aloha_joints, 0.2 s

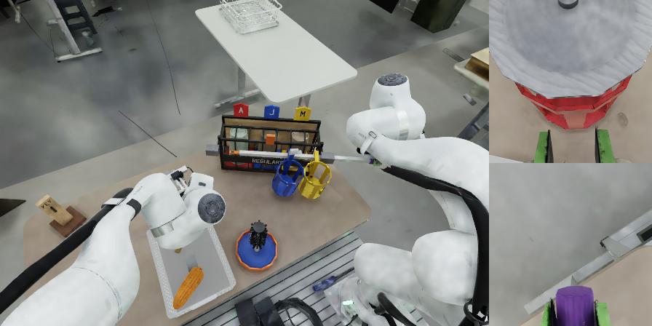R joints -43 -29 16 -142 -8 113 97, 329 -629 181, -14 -22 -97, -85 52 0, 24. L joints -44 6 0 -122 52 140 -93, 509 32 120, 60 14 -79, 22 -98 -1, 31. Camera 21 49 943, 53 -27 -80, -45 -89 0
[-0.768, 0.112, 0.000, -2.136, 0.900, 2.438, -1.630, 0.37, -0.747, -0.500, 0.276, -2.481, -0.134, 1.980, 1.690, 0.29]

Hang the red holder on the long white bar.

[-0.754, 0.175, 0.017, -2.106, 0.932, 2.473, -1.655, 0.38, -0.747, -0.500, 0.276, -2.481, -0.134, 1.980, 1.690, 0.01]
